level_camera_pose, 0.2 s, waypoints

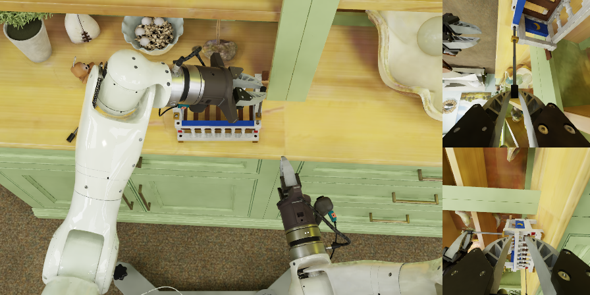R 139 958 378, -18 1 98, 4 100 0, 22. L 78 799 471, 84 49 21, -24 0 97, 12. Camera 1048, 0 92 40, 100 0 0
R535739344482501598504600500022 L520700368584549521476500597012

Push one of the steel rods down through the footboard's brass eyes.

R535740344482501598504600500022 L520701368585549521476500597000
